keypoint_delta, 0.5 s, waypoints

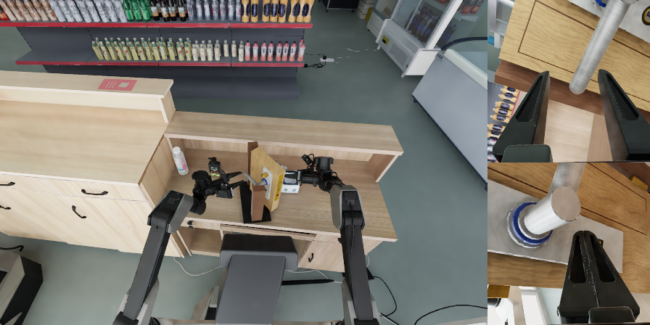R 185 807 614, -91 26 31, 38 81 45, 0. L -17 764 572, 91 1 42, 19 89 -42, 37. Camera 1013, 0 76 65, 100 0 0

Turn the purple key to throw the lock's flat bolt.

R500500500 L499517500508489477501522504
